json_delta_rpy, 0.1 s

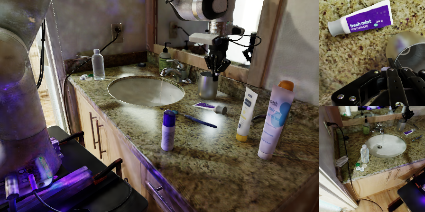R 665 -171 105, -2 -4 -100, 34 94 -4, 5. Camera -98 -572 379, 66 61 -44, 69 -73 1

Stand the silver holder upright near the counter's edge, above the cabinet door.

{"arm": {"position": {"x": -8.9, "y": 0.4, "z": 12.8}, "rotation": {"roll": 0.0, "pitch": 0.0, "yaw": 0.9}, "grip": 0.00}}
